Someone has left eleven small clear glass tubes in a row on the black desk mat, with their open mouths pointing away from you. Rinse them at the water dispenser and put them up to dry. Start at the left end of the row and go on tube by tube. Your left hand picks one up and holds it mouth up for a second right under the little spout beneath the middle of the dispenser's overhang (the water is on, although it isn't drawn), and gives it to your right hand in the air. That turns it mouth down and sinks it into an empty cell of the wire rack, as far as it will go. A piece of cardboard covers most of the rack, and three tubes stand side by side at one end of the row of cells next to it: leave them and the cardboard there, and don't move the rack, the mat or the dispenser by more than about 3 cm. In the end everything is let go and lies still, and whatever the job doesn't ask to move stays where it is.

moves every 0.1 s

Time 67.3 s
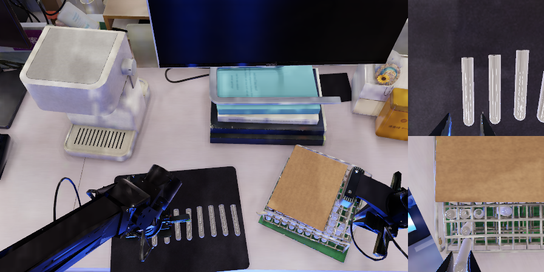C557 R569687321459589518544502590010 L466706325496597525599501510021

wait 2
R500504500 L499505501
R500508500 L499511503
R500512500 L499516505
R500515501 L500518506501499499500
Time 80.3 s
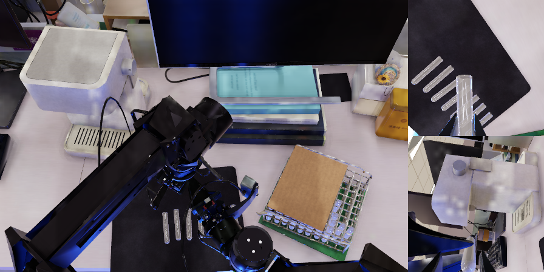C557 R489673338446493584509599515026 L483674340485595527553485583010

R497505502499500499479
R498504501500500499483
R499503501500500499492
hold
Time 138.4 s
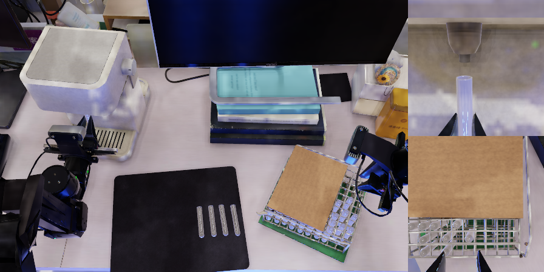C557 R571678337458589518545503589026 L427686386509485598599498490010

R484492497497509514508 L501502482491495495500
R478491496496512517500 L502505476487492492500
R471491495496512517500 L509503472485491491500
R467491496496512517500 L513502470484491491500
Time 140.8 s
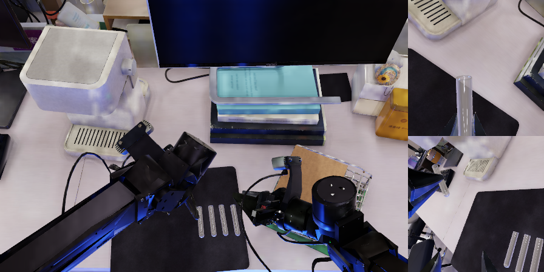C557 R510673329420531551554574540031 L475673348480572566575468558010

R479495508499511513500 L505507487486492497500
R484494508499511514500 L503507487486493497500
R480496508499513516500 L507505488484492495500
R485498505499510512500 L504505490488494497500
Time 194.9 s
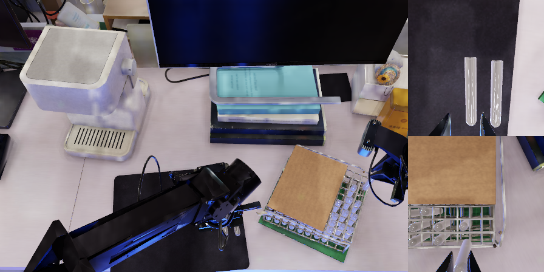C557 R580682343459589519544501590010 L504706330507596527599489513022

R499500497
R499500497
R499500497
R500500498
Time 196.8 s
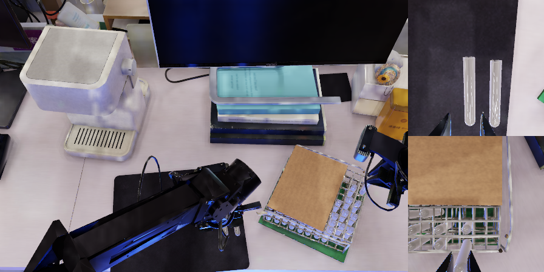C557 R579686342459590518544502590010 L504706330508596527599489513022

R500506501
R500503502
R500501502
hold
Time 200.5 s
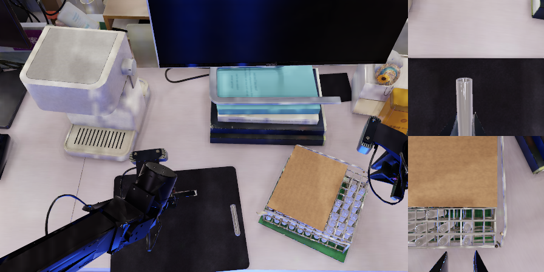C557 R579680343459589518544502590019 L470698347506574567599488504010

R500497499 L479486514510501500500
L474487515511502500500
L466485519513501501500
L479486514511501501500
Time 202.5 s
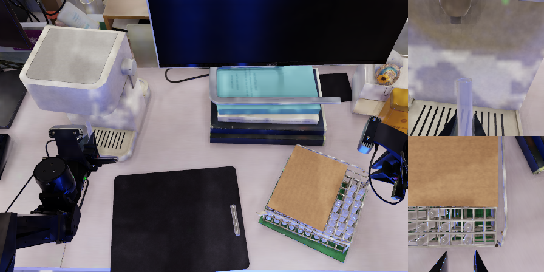C557 R579679342459589518544502590019 L429690377508521598600493494010

L495488513513501502500
L497485512514501502500
L498486512515501502500
L497489511514501501500
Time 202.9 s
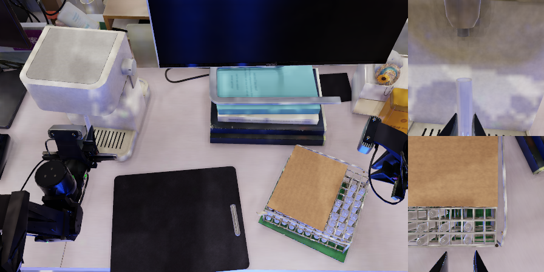C557 R579679342459589518544502590019 L427690382509505600600495492010

L498488510514501501500
L499488509514501501500
L500489507513501501500
L500488507511501501500
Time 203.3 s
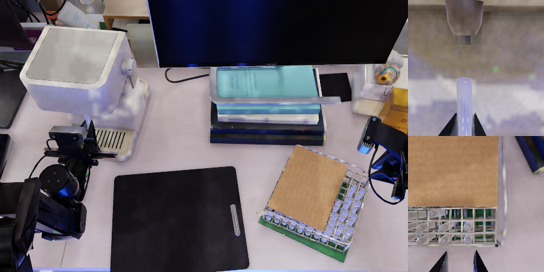C557 R579679342459589518544502590019 L427689385510491599599497490010

L500489506510500501500
L500490504507500501500
L500492501504500501500
L500492501
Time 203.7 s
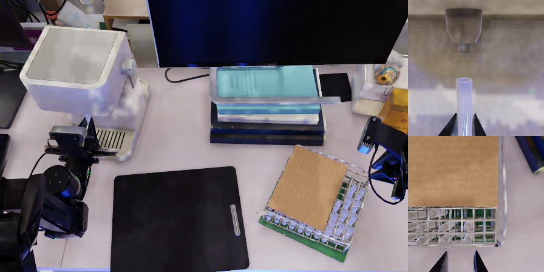C557 R579679342459589518544502590019 L427688386510486598599499490010

L500493501
L500493501
L500494500
L500495500
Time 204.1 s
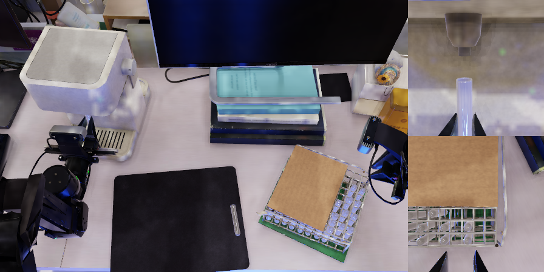C557 R579679342459589518544502590019 L427688387510485598599499490010

L500496500
L500497500
L500497500
L500498500
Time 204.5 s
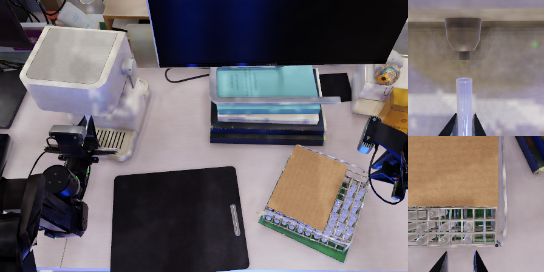C557 R579679342459589518544502590019 L427687387510484598599499490010

hold
hold
hold
R496497499499503504513 L499500495498499498500
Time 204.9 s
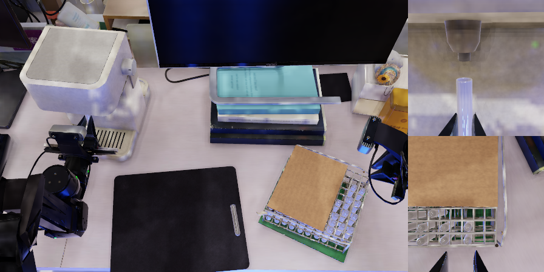C557 R579679342459589518544502590021 L427687386510484598599499490010

R492494498498506508513 L499500491496498497500
R483491496497509514508 L501501482491495494500
R476490494496511517500 L502504476487492492500
R468490493496512518500 L509502472485491491500
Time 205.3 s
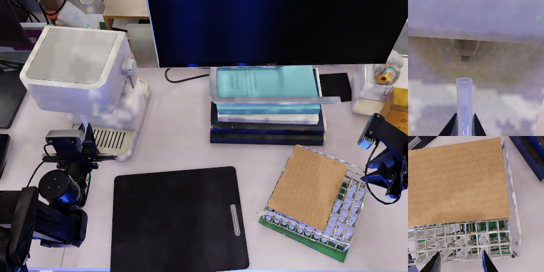C557 R573676340448583520553513584031 L428685379503494600600493496010

R463490493497512517500 L513502470484491490500
R470492496498509513500 L511504478487493492500
R472494497498509513500 L514505480487493492500
R468495496497511515500 L519504477484491491500
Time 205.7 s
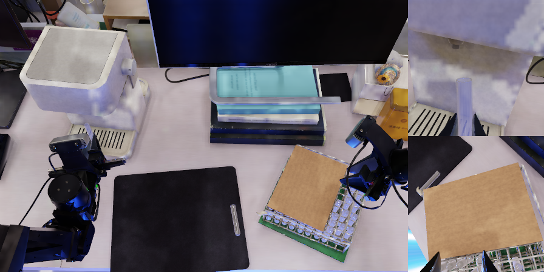C557 R562674338438575525560524576031 L434682369494509599598483507010

R472494497497508513500 L517502481487493493500
R471494498498508513500 L517505482486492493500
R467496496497510515500 L521505481484491492500
R471495497498508513500 L520502485488493494500
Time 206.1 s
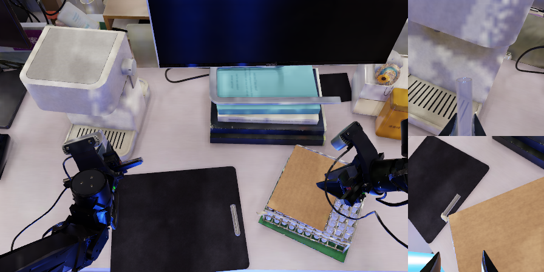C557 R551673335430565529563536569031 L444679363489524597596476517010

R471494499498509513500 L518503484487492494500
R467496498497510515500 L522503482484490493500
R472495499498508513500 L520500485487492494500
R472494501499509513500 L519503484487491494500
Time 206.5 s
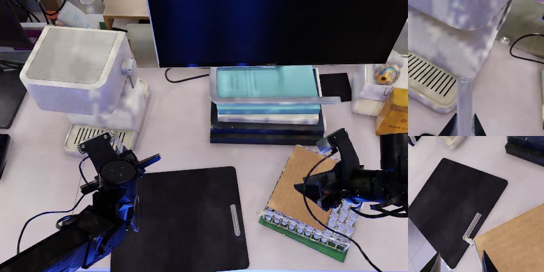C557 R540672334425556535563548561031 L453677358484538591592472528010

R468495499498510515500 L523502483485490493500
R473496500498508512500 L520501485488492494500
R474495503498510512500 L518505484486491495500
R469496501498512514500 L522504482484490495500
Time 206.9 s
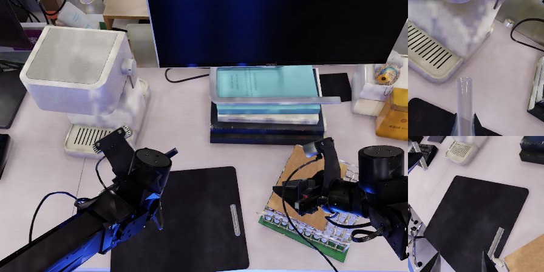C557 R529672332421545541561559552031 L463675353481553583586469540010

R473496501499509512500 L519502484488492496500
R474494504499510513500 L513504484487491496500
R468495503499512515500 L514503485485489495500
R474495502499509512500 L511503487488491496500
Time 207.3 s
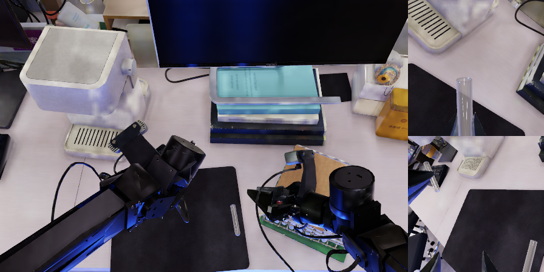C557 R517672330420535548557570544031 L472673349479566572579468552010

R475494505499510513500 L509507486487492496500
R469497505499512515500 L511506487485491495500
R475498503499509512500 L508504489488493496500
R479494505499511514500 L506506487486493496500
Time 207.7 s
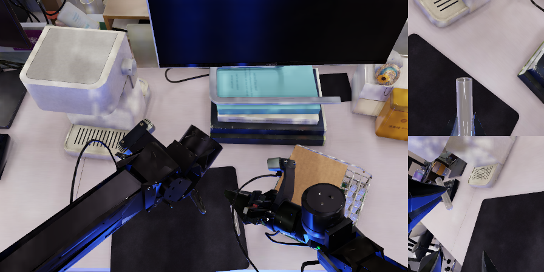C557 R507673331421526556551578536031 L477673346480578560572470563010

R477495506499513516500 L507505488484491494500
R483497504499509512500 L503505490488493497500
R488494506499510513500 L501506489487493497500
R486495507499512516500 L503505489485492495500
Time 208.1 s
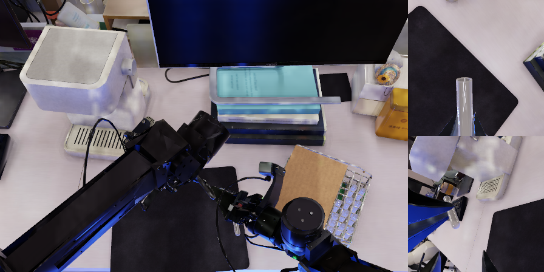C557 R500674332426516565543586528031 L480673344483587546564474573010

R488497504499509513500 L501505490488493497500
R492495505499510514500 L499506490488494498500
R491494505499511516500 L500504491489494498500
R493496504499509513500 L499505492491495499500
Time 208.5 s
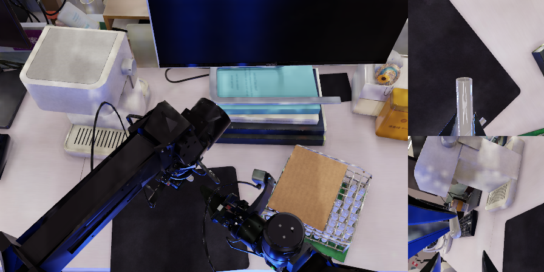C557 R496675333431508572533592521031 L482673343486593534557479580010

R496494505499509513500 L498505492493496500500
R496494505499510514500 L498504493494497501500
R495495504500509513500 L498504494495498501500
R496494504500509514500 L497504494496499502500
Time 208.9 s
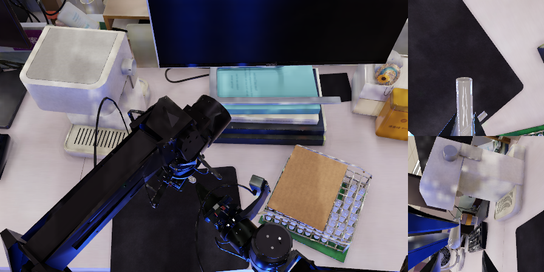C557 R493675334439501579522596516031 L483673342488595530554481582010

R496494505499510515500 L496504495497499503500
R497495504499508512500 L495504496497499503500
R499496504500506509500 L495504496497499503500
R501496503501504506500 L495503496498499503500
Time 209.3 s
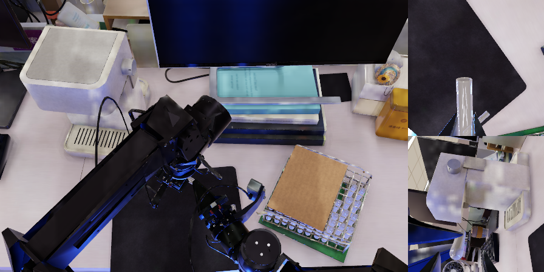C557 R492675336445496584513598513031 L483674341487595528554483582010

R501496501501502504500 L496502498
R501496500501501503500 L498501499
R501497500 L498501499
R501497500
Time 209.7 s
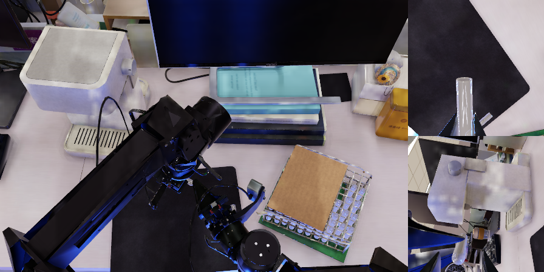C557 R492674336446495584512598513031 L482674341485595527554484583010

R501497500
R501498500
hold
hold
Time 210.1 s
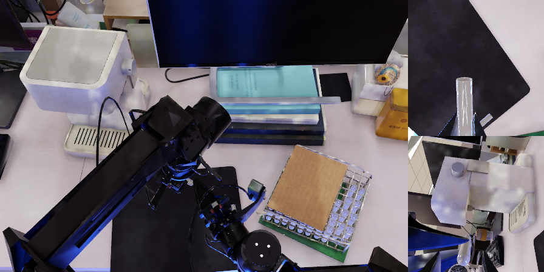C557 R492674336447493584510599514031 L482674341485595527554485583010

hold
hold
R496501502
R492501504
R490500505
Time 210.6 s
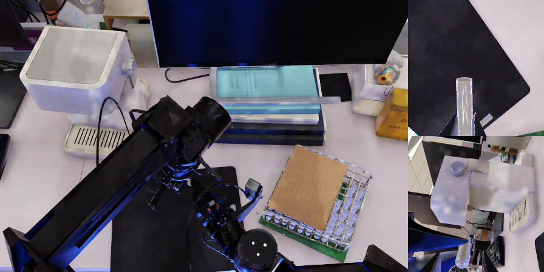C557 R490674337447493584510599514031 L482674341485595527554485583010

R490500506
R493501505499500499491
R496502503499500499491
R498502502499500499479
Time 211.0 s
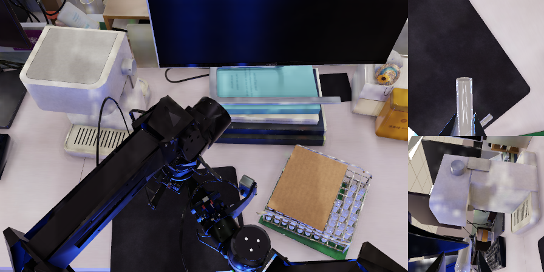C557 R488674338447493584510599514019 L482674341485595527554485583010

R499502501499500499483
R499501500500500499493
hold
hold
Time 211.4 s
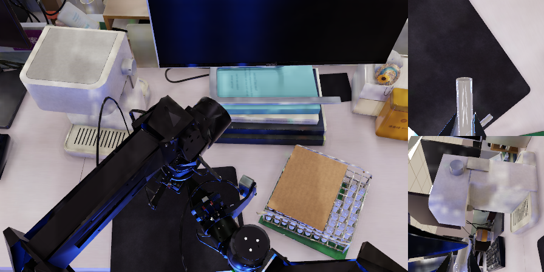C557 R488674338447493584510599514011 L482674341485595527554485583010

hold
L500500500500500500520
L500500500500500499520
L500500500500500499512
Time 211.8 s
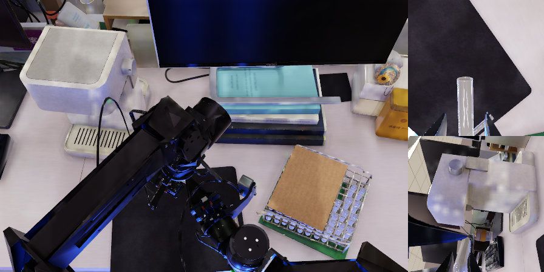C557 R488674338447494584511599514011 L482674340484595527554485583028

hold
L502499501
hold
hold
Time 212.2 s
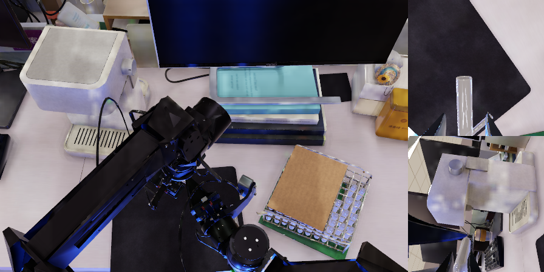C557 R488674338447494584511598514011 L482674341485595527554485583029

R503499499500499499500
R505498498501498497500
R513496495502494492500 L499499501
R520494493503491488500 L497499502500501500500
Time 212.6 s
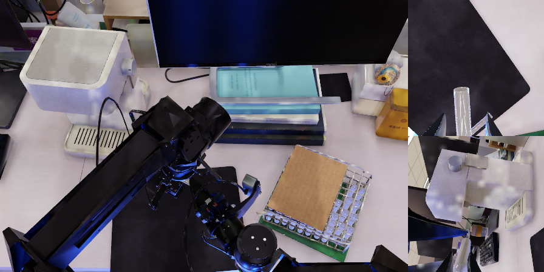C557 R491673337442497582516597516011 L482674341485595527554484583029

R528493494503490486500 L497501503500503500500
R532495495503489485500 L498504503500504500500
R528498496502491488500 L499505502499504501500
R528499497502491488500 L503506501499506501500
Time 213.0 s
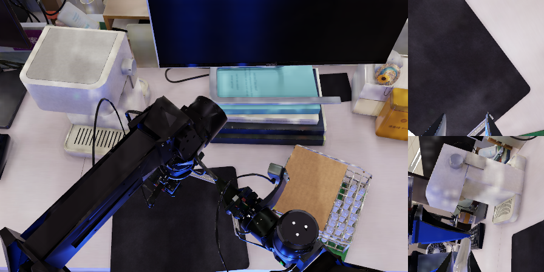C557 R503670336434504575529593521011 L481675342487595528557484581029

R531499498502489486500 L506508499500509501500
R528498500502491488500 L506509499500508500500
R527501500502490487500 L512510497500509500500
R531502501502489486500 L516513496500509500500
